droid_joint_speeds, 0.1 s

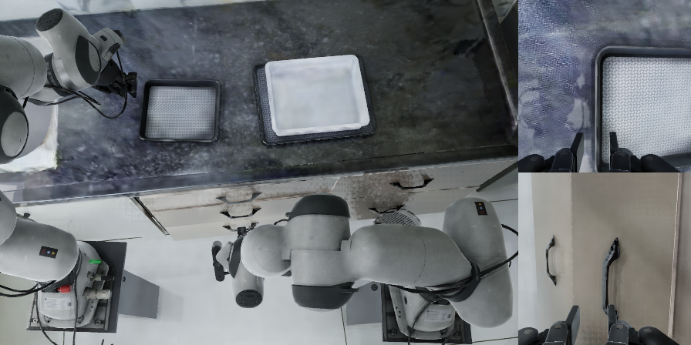R joints 92 64 -8 -108 -88 148 76, 150 25 -195, 63 9 -77, 76 12 64, 30. L joints -10 10 1 -139 -29 148 14, 485 357 110, 1 -25 -97, 2 -97 25, 28. Camera -148 -22 1326, 32 0 -95, 3 -100 1

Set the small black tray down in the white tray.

[0.00, 0.00, 0.00, 0.00, 0.00, 0.00, 0.00, 0.66, 0.00, 0.00, 0.00, 0.00, 0.00, 0.00, 0.00, 0.69]
